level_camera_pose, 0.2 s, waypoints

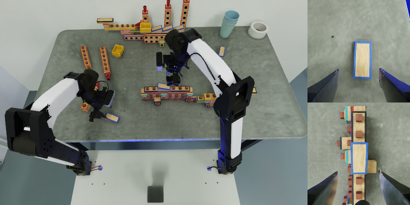R 56 661 479, -27 96 -1, -1 1 100, 53. L -228 753 364, 27 96 -5, -25 2 -97, 53. Camera 823, -1 88 48, 100 1 0
R514665370473596499499501600053 L443688341527596495475502403053

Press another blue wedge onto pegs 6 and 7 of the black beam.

R514665370473596499499501600054 L443690340525597493473501404054
